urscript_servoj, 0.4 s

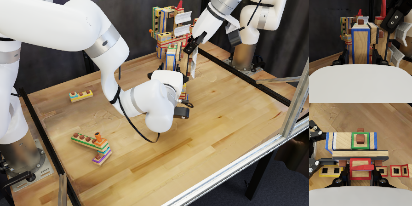R joints 34 -19 -10 47 -38 58 -95, -55 -99 256, 35 37 -86, 72 -70 -1, 31. L joints 156 -21 -189 54 102 87 32, -55 -15 200, 71 -70 0, -70 -71 -1, 49. Camera -679 499 700, 63 -45 -64, -58 -82 0
servoj([0.5861, -0.3312, -0.1803, 0.8232, -0.6596, 1.0064, -1.6665]) # right
rq_move(165) # right
servoj([2.7149, -0.3730, -3.3053, 0.9349, 1.7752, 1.5178, 0.5600]) # left
rq_move(115) # left

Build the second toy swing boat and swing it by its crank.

rq_move(255) # right
servoj([2.7273, -0.2020, -3.3404, 0.7492, 1.6422, 1.3724, 0.6659]) # left
rq_move(90) # left
